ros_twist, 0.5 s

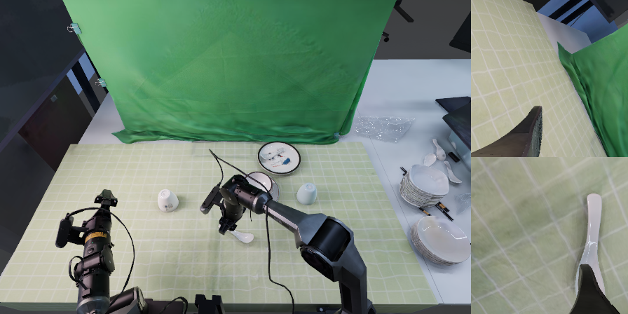R 261 29 95, 5 5 -100, 91 -42 2, 41. L 229 409 213, 85 40 -34, 50 -40 77, 98. Camera -104 -9 875, 63 4 -77, 6 -100 -1

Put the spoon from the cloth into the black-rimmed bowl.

right_twist: {linear: {x: -0.007, y: -0.018, z: -0.081}, angular: {x: -0.10, y: 0.08, z: -0.05}}
right_gripper: {position: 0.040}
left_twist: {linear: {x: 0.000, y: 0.000, z: 0.000}, angular: {x: 0.00, y: 0.00, z: 0.00}}
left_gripper: {position: 0.099}
